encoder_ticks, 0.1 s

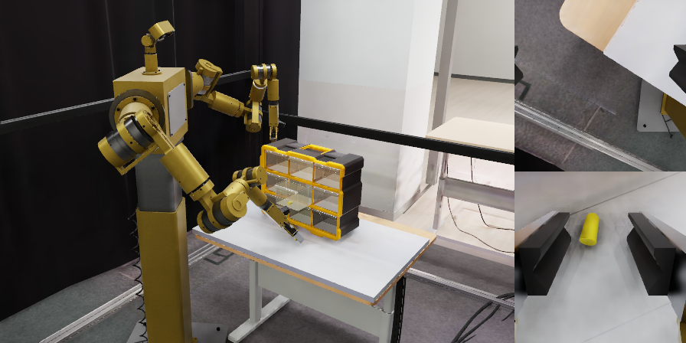R joints -54 75 35 -90 16 66 37, 484 -28 23, 52 40 -75, 58 -81 -3, 40. L joints 33 49 -64 -115 -77 134 -70, 359 482 197, 4 -2 -100, 3 -100 2, 91. Camera 518 -1773 921, -10 93 -34, 99 11 0
1434,2898,2446,1019,2225,2798,2466,40,2424,2605,1323,744,1174,3578,1253,91

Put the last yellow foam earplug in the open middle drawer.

1433,2913,2448,1055,2218,2771,2459,40,2424,2605,1323,744,1174,3578,1253,91
